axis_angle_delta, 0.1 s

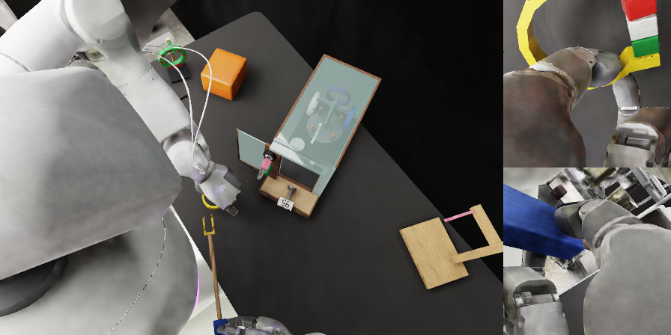R 111 -190 132, -73 68 -6, -5 3 100, 13, tips -45 -81 192, -43 -102 191, -23 -75 100, -5 -78 94, 15 -85 83. L 295 45 31, 10 5 -99, 43 -90 0, 2, tips -35 91 188, -36 100 188, -17 76 102, 2 79 96, 21 80 84. Camera 180 -208 948, 24 29 -93, 77 -64 0

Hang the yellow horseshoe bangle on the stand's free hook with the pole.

right position: 0.0 0.0 0.0; rotation: 0.26 0.18 0.95 0.1; gripper: 0.0; thumb: 0.0 0.0 0.0; index: 0.0 0.1 0.0; ring: 0.0 0.0 0.0
left position: -0.7 0.3 1.9; rotation: -0.43 0.70 0.57 10.5; gripper: 0.0
